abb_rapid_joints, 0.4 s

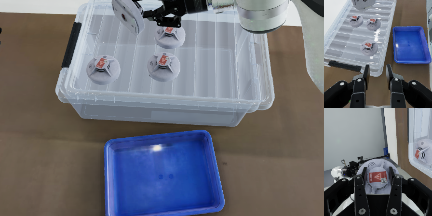R joints 45 16 -20 -92 87 115 -3, 564 113 400, -4 97 -25, -16 -25 -96, 45. L joints -20 -34 32 -123 -32 97 93, 423 398 433, 21 -72 -66, -97 -22 -7, 32. Camera 1 13 910, 50 4 -87, 7 -100 -1
T_ROB_R: MoveAbsJ [44.5,16.0,-20.1,-92.2,87.2,115.0,-3.5], vmax, fine, tool0;
T_ROB_R: g_MoveTo 44.6;
T_ROB_L: MoveAbsJ [-20.4,-34.4,31.6,-122.6,-32.4,96.9,92.7], vmax, fine, tool0;
T_ROB_L: g_MoveTo 32.2;

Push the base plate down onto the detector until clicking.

T_ROB_R: MoveAbsJ [48.0,24.1,-20.7,-81.2,76.7,125.3,-14.8], vmax, fine, tool0;
T_ROB_R: g_MoveTo 5.2;
T_ROB_L: MoveAbsJ [-20.2,-34.7,31.4,-123.1,-32.6,97.2,92.3], vmax, fine, tool0;
T_ROB_L: g_MoveTo 32.1;
